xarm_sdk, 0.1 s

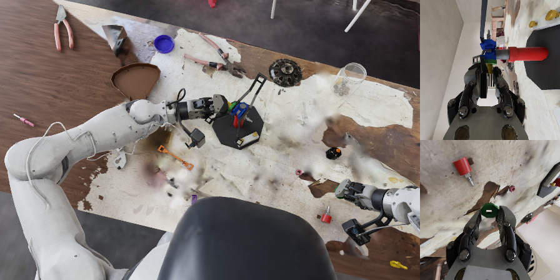R 342 -344 89, 19 38 -90, 40 81 43, 36. L 516 61 150, 34 -94 2, 2 -1 -100, 16. Camera 159 27 868, 31 7 -95, 22 -98 0
right.set_servo_cartesian([341.5, -344.4, 88.9, 154.8, -0.1, 154.0])
right.set_gripper_position(258)
left.set_servo_cartesian([515.9, 61.4, 150.3, -88.9, 1.1, -160.4])
left.set_gripper_position(110)

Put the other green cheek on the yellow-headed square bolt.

right.set_servo_cartesian([353.4, -316.2, 95.4, 148.2, 0.0, 154.5])
right.set_gripper_position(0)
left.set_servo_cartesian([516.0, 61.4, 150.1, -88.8, 1.0, -160.4])
left.set_gripper_position(0)
